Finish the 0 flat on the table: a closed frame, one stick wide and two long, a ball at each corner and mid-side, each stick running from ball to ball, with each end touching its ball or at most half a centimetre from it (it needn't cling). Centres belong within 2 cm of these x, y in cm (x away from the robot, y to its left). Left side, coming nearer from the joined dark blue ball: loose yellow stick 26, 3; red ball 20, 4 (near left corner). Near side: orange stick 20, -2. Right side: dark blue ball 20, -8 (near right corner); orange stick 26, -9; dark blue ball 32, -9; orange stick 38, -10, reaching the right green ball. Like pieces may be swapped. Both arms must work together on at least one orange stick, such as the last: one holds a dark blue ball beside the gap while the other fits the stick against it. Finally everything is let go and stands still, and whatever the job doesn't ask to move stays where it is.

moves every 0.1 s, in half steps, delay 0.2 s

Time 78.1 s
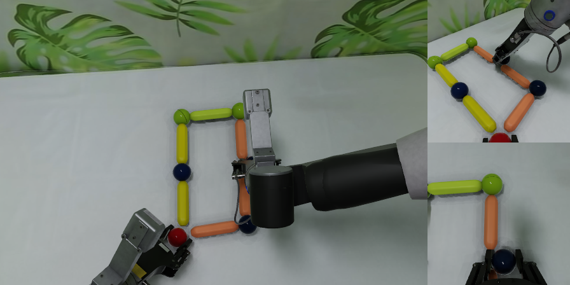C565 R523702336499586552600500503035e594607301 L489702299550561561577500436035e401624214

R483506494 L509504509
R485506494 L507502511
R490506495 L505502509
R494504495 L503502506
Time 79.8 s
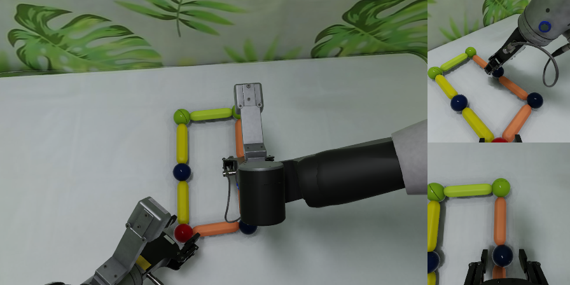C565 R520693335497586551600500507046e596602300 L491692301551561560576499436045e399619214

R559414514502474500514e603446455 L435418523502500502514
R561414517502476500510 L435418523504500502510
R553418516502478502500 L439422522
R533448514502488502500 L462454516
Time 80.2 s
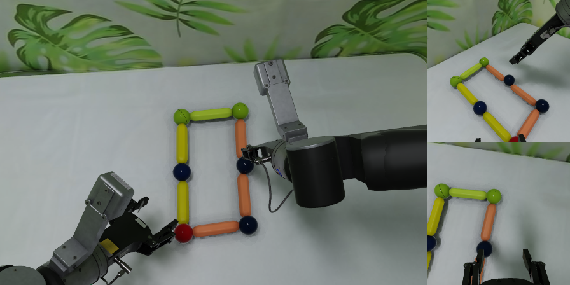C565 R531679336488586549597499526059e611593294 L479677305552561560576499435058e396605212

R513476511 L485482508
R500496502
hold
hold
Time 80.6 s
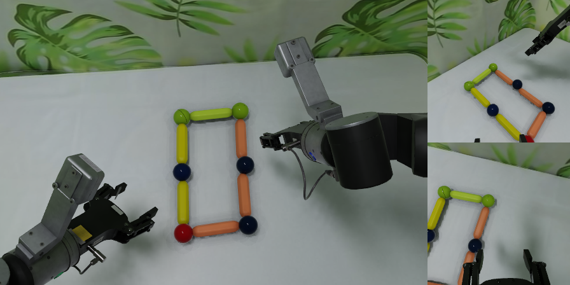C565 R535673337484586549595500530060e619589289 L475672307551561560576500436059e395597210

hold
hold
hold
hold
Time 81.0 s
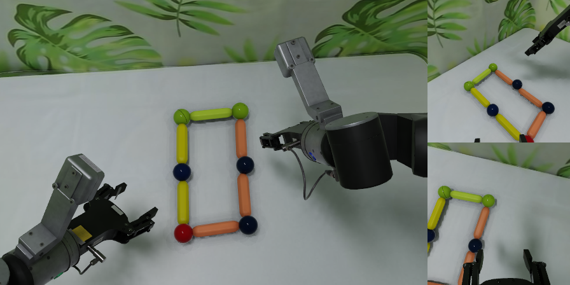C565 R535673337484586549595500531060e619589289 L475672307551561560576500435059e395597210

hold
hold
hold
hold
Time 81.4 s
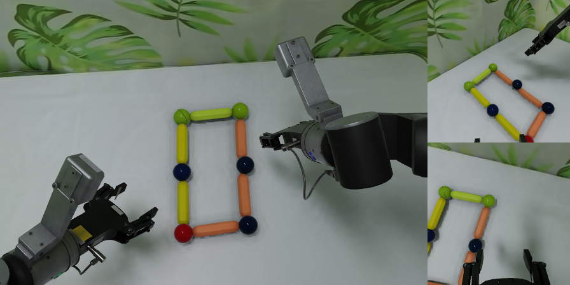C565 R535673337484586549595500531060e619588289 L475672307551561560576500435059e395597210

hold
hold
hold
hold
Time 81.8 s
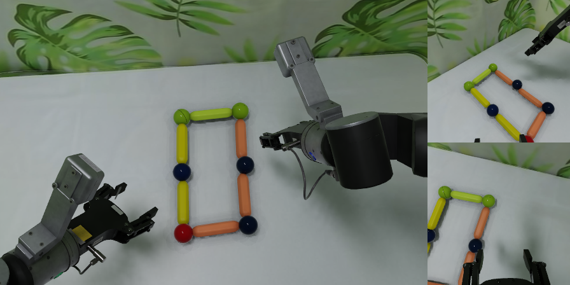C565 R535672337484586549595500531060e619588289 L475672307551561560576500435059e395597210

done
